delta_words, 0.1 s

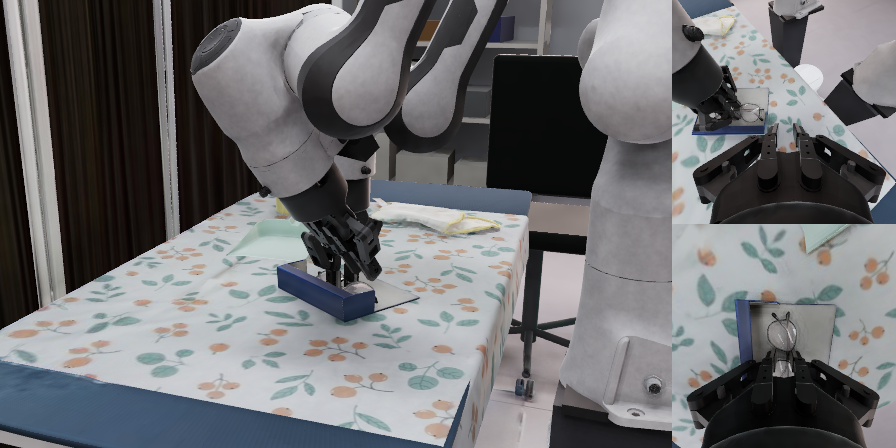R 10 381 1013, 0 100 0, 78 0 62, 22. L 32 305 870, 46 82 35, 61 0 -80, 24. Camera 406, 0 28 96, 100 0 0

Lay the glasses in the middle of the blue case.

R down 3 open 12 L right 0 open 1
